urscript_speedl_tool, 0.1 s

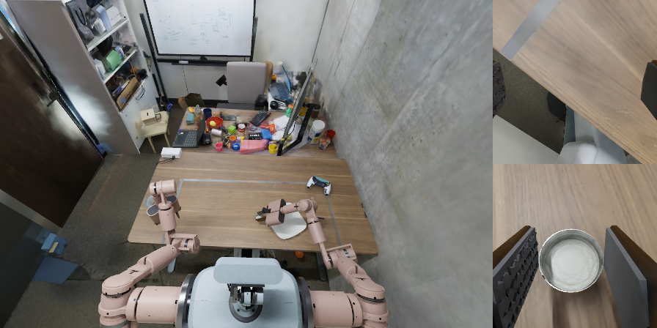R 115 1216 590, -66 74 15, 22 1 97, 38. L -388 1130 517, -1 100 0, 76 1 65, 82. Camera 1271, 2 77 64, 100 -3 0

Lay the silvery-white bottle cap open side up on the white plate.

speedl(in_tool([0.010, 0.062, -0.062, -0.74, 0.02, 0.74]), a=5) # right
rq_move(176) # right
speedl(in_tool([0.000, 0.000, 0.000, 0.00, 0.00, 0.00]), a=5) # left
rq_move(1) # left
